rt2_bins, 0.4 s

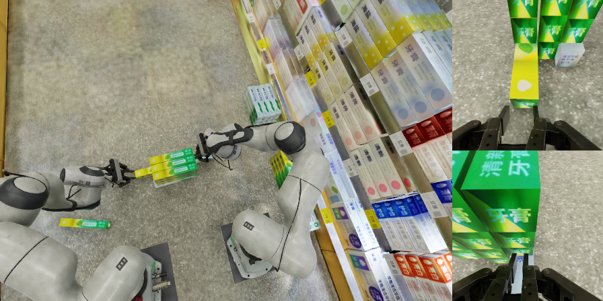R 481 -111 76, -2 63 -78, 100 2 0, 12. L 469 254 34, 3 -62 -78, -100 -6 1, 36. Camera 101 -24 1317, 28 -21 -94, -26 -96 13

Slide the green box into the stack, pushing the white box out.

0 128 128 128 128 128 128 221 128 127 128 128 128 127 220
